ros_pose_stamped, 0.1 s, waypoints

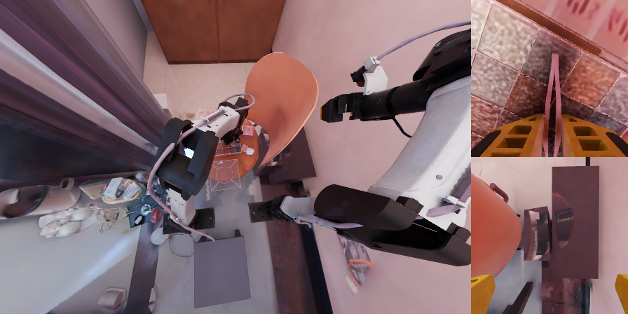R 278 -346 313, 46 1 -89, 1 -100 -1, 94. L 351 -17 29, 12 6 -99, 51 -86 1, 12. Camera 63 15 631, 30 -9 -95, -11 -99 6
right_pose: {position: {x: 0.2776, y: -0.3458, z: 0.3127}, orientation: {x: -0.972, y: -0.005, z: -0.236, w: 0.006}}
right_gripper: {position: 0.0940}
left_pose: {position: {x: 0.3508, y: -0.0166, z: 0.0293}, orientation: {x: -0.962, y: -0.264, z: -0.068, w: 0.015}}
left_gripper: {position: 0.0120}

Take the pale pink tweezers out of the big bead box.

right_pose: {position: {x: 0.2776, y: -0.3458, z: 0.3128}, orientation: {x: -0.972, y: -0.005, z: -0.236, w: 0.006}}
left_pose: {position: {x: 0.3463, y: -0.0167, z: 0.0634}, orientation: {x: -0.962, y: -0.264, z: -0.064, w: 0.019}}
left_gripper: {position: 0.0078}
